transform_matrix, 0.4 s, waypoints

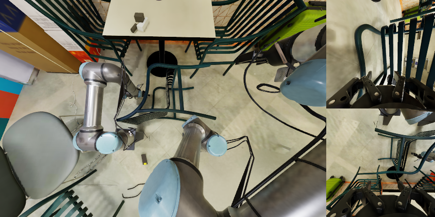R 375 -362 904, 47 1 -88, -1 100 0, 88. L 480 196 181, -22 -83 -51, -6 -51 86, 75. Camera 76 -3 1250, 23 1 -97, 2 -100 -1
right matrix: -0.885 -0.015 0.466 0.375 -0.012 1.000 0.009 -0.362 -0.466 0.003 -0.885 0.904; gripper: 0.088
left matrix: 0.973 -0.058 -0.224 0.480 -0.222 -0.510 -0.831 0.196 -0.066 0.858 -0.509 0.181; gripper: 0.075

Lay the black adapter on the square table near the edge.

left matrix: 0.980 -0.028 -0.198 0.427 -0.191 -0.422 -0.886 0.183 -0.058 0.906 -0.419 0.121
